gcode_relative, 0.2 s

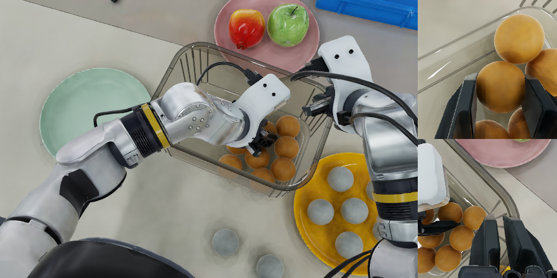R 396 -102 118, 43 40 -81, 67 -74 -1, 7. L 366 -43 20, 40 -42 -81, -56 -82 15, 32. Camera 68 -43 695, 35 12 -93, 33 -94 0

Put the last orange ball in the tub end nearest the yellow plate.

T1 G91 G1 X0.0 Y0.0 Z0.0 A0.0 B0.0 C0.0 S0.0
T2 G91 G1 X0.8 Y-0.2 Z1.2 A0.0 B0.0 C0.0 S52.0
